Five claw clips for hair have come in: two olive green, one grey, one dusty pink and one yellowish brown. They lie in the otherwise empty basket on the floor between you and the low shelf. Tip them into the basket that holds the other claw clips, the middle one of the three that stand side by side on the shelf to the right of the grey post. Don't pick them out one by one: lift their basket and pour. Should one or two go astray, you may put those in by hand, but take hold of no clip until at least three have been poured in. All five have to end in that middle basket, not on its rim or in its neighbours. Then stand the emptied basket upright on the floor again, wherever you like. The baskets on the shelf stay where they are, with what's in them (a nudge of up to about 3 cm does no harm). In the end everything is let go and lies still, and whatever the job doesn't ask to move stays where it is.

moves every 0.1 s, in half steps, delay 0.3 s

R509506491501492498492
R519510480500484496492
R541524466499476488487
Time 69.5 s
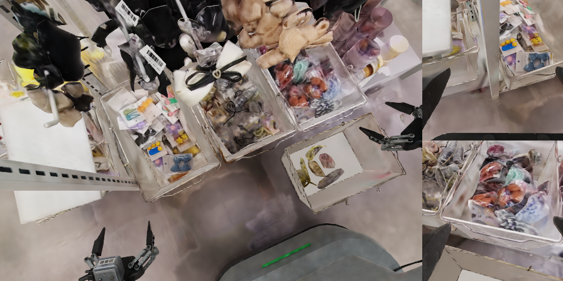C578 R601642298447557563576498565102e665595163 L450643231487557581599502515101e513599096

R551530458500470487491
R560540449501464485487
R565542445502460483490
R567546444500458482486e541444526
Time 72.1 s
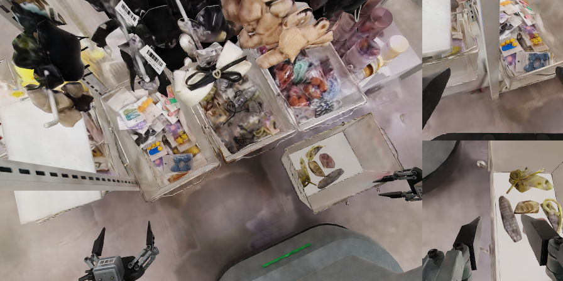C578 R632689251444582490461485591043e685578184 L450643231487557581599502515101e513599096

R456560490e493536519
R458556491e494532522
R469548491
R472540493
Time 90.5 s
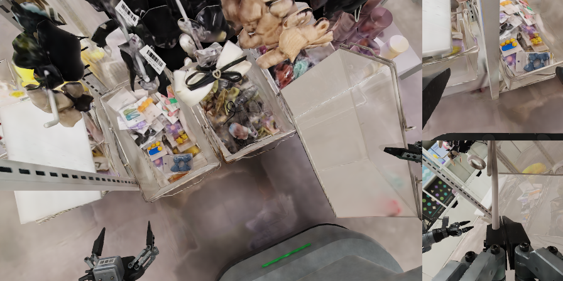C578 R579607267403515516522563575003e688555183 L450643231487557581599502515101e513599096

R553514477528480469498
R558520473526480468498e480498459
R561524472528480469498e478506458
R559524475529480472498
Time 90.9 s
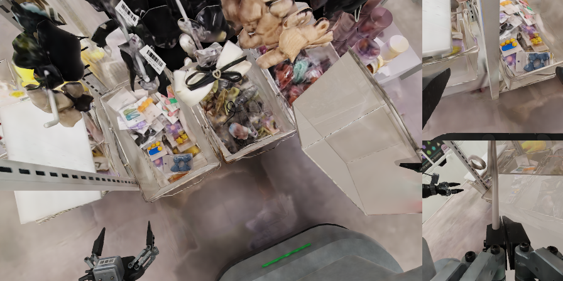C578 R589610260407536505521544587003e685553175 L450643231487557581599502515101e513599096

R558530477530478475498
R557538474528476474498
R558548477529476476498
R559554480529474476498
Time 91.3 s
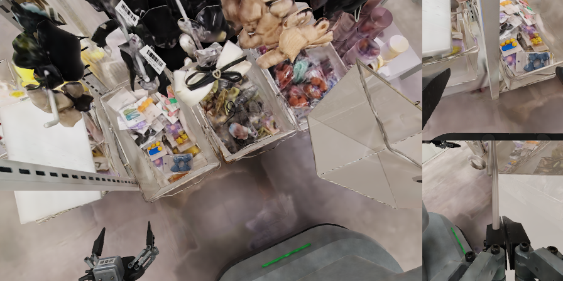C578 R600616252416554498512522597003e681552169 L450643231487557581599502515101e513599096

R556572485527474477498
R555586491526474479498
R542602500523476485498
R532610507521476488498e524514538
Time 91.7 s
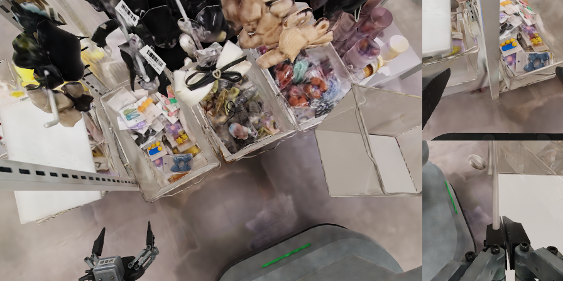C578 R611628246428569493493503600003e680552167 L450643231487557581599502515101e513599096

R520614510515480492498e529522550
R515616510512484495498
R511618510509490495498
R506618510508492497498
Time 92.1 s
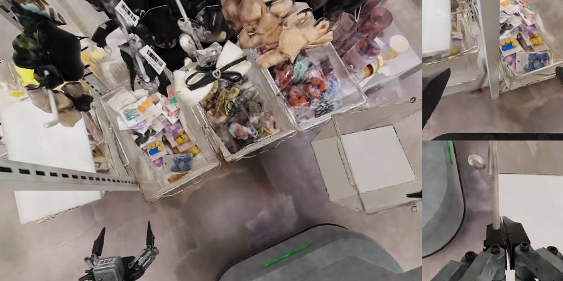C578 R619650246437577491475491596003e683556172 L450643231487557581599502515101e513599096

R504620506505494498498
R502620505505496498498
R503612504
R500602500504498500498
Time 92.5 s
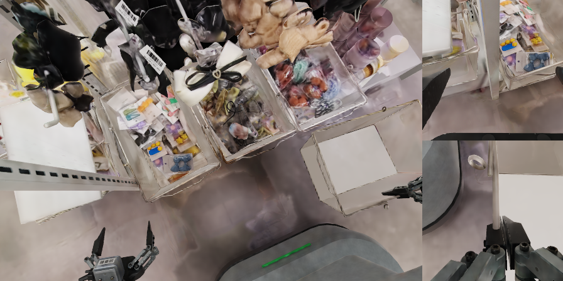C578 R621671247441580491468487594003e686564180 L450643231487557581599502515101e513599096

R499586502
R496570500
R496552503
R496542503502500501498
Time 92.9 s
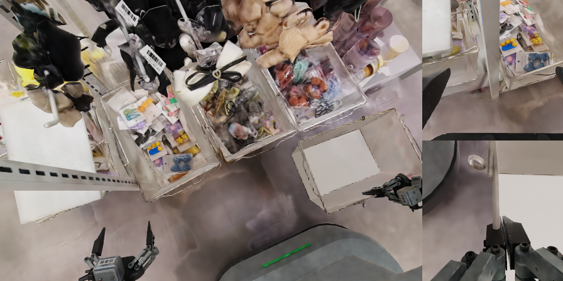C578 R621694246443582491465486593003e687576186 L450643231487557581599502515101e513599096

R496536503
R496532503e501512516
R497528501e502508514
R497526501
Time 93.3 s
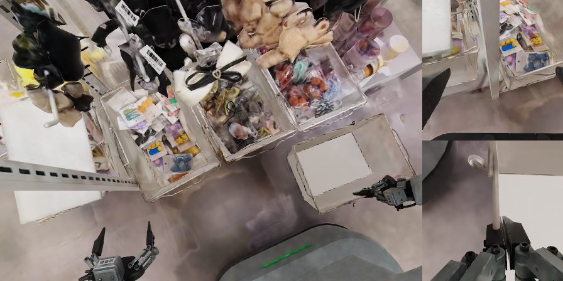C578 R621703246444582491465486593003e686582189 L450643231487557581599502515101e513599096

R499514502
R498504504
hold
hold
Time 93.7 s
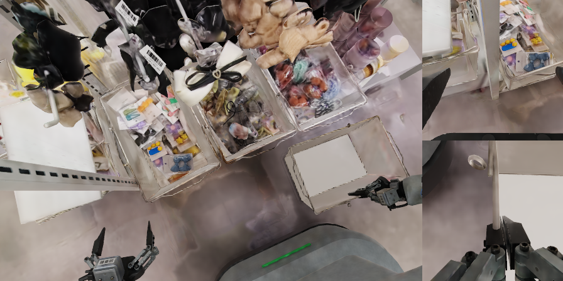C578 R620708246444582491465487593003e685584191 L450643231487557581599502515101e513599096

hold
hold
hold
hold
hold
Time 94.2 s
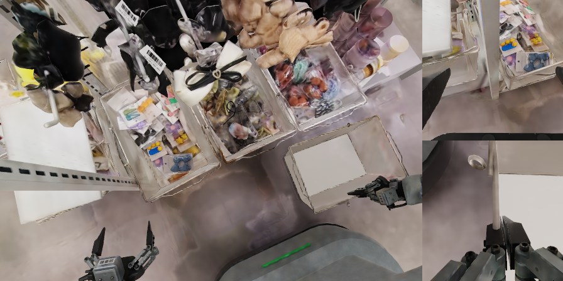C578 R620708246443582491465485593003e685585191 L450643231487557581599502515101e513599096

hold
R502500501498500499530
R502498501498500499530
R513484502499500497524
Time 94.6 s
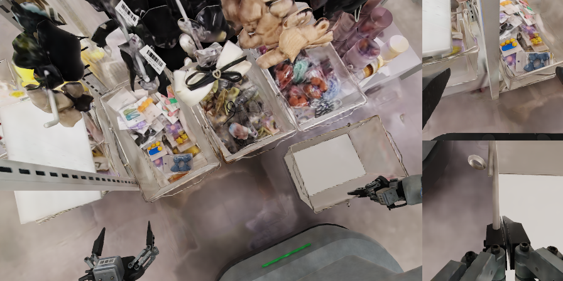C578 R620708246443582492465485593003e686584191 L450643231487557581599502515101e513599096

R524470501499500497507
R541450502
R552436503
R559426506
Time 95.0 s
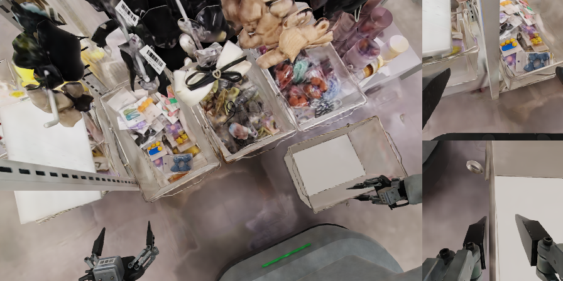C578 R621705247443582492466485593032e686581191 L450643231487557581599502515101e513599096

R561422507
R553434506e510434494
R546446502e506446496
R532464498
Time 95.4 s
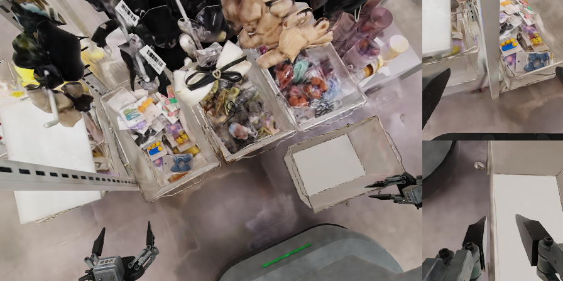C578 R631690249442581492466485593032e689571189 L450643231487557581599502515101e513599096

R524476501
R512488499
R506496496
R503500495
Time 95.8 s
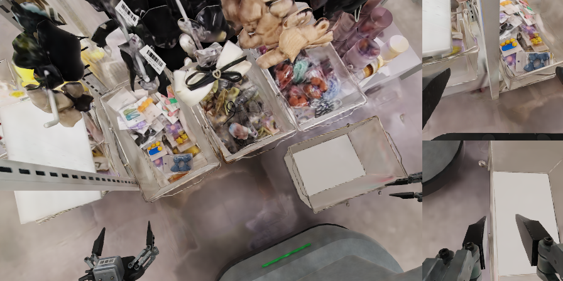C578 R638682250443582492465485593032e690563188 L450643231487557581599502515101e513599096

R503502495
R502502496
R502500496
hold
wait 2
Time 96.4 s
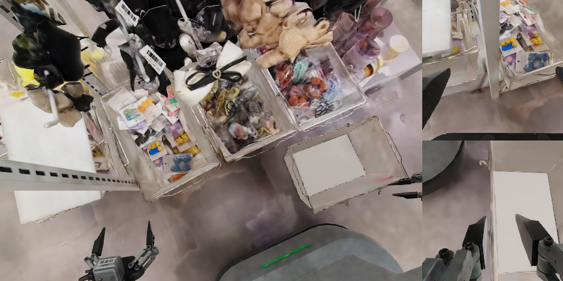C578 R638681249443582491465485593032e689562187 L450643231487557581599502515101e513599096

hold
hold
hold
hold
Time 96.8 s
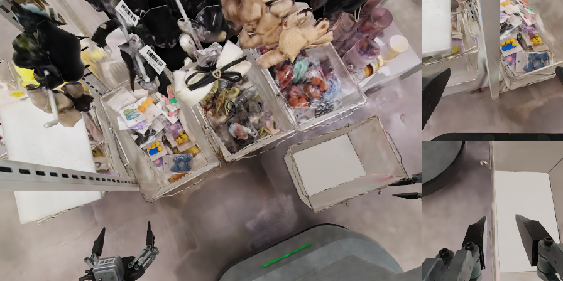C578 R638681249443582491465486593032e689562187 L450643231487557581599502515101e513599096

hold
hold
hold
hold
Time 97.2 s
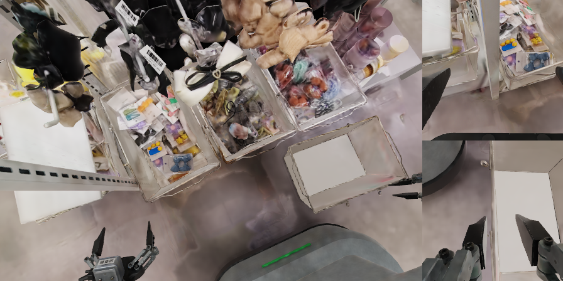C578 R638681249444582491465486593032e689562187 L450643231487557581599502515101e513599096

hold
hold
hold
hold
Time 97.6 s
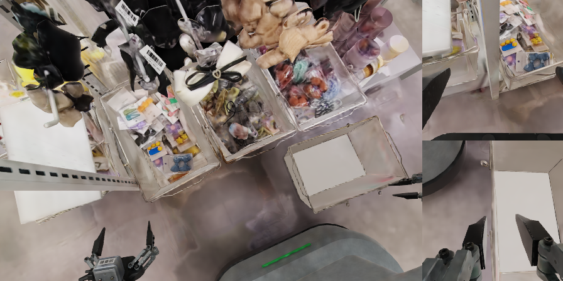C578 R638681249444582491465486593032e689562187 L450643231487557581599502515101e513599096

done
